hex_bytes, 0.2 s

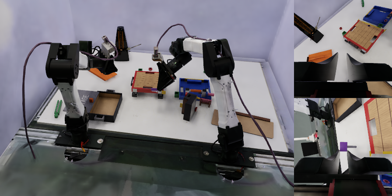R 61 741 984, -78 55 -31, 24 71 66, 25. L -161 726 1129, 73 33 60, 58 17 -80, 29. Camera 863, 0 63 77, 100 0 0

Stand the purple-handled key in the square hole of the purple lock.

8037F98037FE8157EDE6583C93E8956F68E1913AD1
